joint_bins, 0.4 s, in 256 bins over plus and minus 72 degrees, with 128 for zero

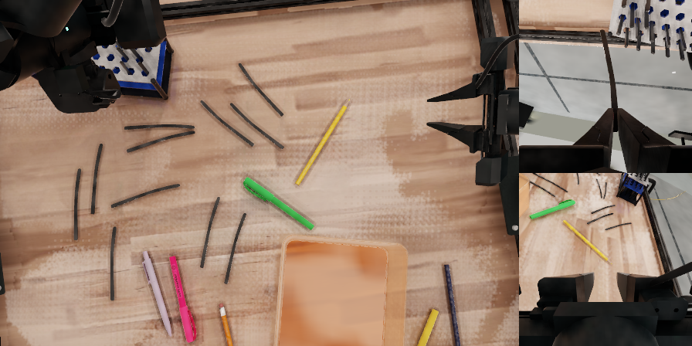R joints -55 35 18 -27 -29 128, 130 -272 119, 25 74 -62, 93 -2 35, 29. L joints 36 95 92 -56 -24 129, 264 142 253, 59 -20 -79, 10 98 -17, 3. Camera 5 -8 699, 11 -1 -99, -11 -99 0

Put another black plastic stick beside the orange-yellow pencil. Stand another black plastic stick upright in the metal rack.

128 128 128 128 128 128 95 130 123 113 131 119 157 0
